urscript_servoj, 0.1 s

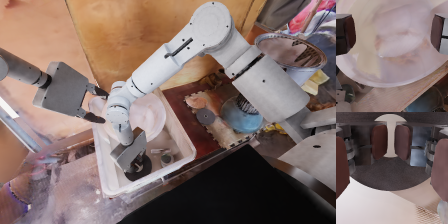R joints -153 -106 -49 79 -45 47 40, 397 -32 128, 7 0 -100, 41 -91 3, 21. L joints -150 -97 139 -89 -44 99 -115, 616 9 383, 25 -39 -88, 64 -61 46, 101. Torso joints 12. Base. Head -29 48. Camera 54 -30 896, 58 -32 -75, -48 -88 0
servoj([-2.6715, -1.8506, -0.8590, 1.3856, -0.7910, 0.8150, 0.7024]) # right
rq_move(202) # right
servoj([-2.6237, -1.6863, 2.4336, -1.5535, -0.7761, 1.7327, -2.0045]) # left
rq_move(2) # left
set_torso([0.012])
set_base([0.000, 0.000, 0.0000])
set_head([-0.5052, 0.8384])

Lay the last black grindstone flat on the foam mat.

servoj([-2.6721, -1.8556, -0.8638, 1.3888, -0.7951, 0.8063, 0.7062]) # right
set_base([0.000, 0.000, -0.0003])
set_head([-0.5031, 0.8399])
